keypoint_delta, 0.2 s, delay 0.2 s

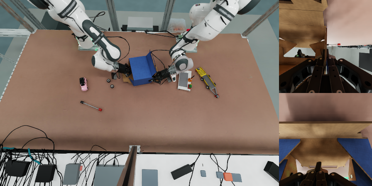R -54 853 483, 69 71 15, -21 -1 98, 0. L 95 861 407, -87 46 -21, 25 4 -97, 4. Camera 932, 1 95 32, 100 -1 0

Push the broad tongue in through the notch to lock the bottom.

R443421490494507497494507497 L501500501498500505500501496
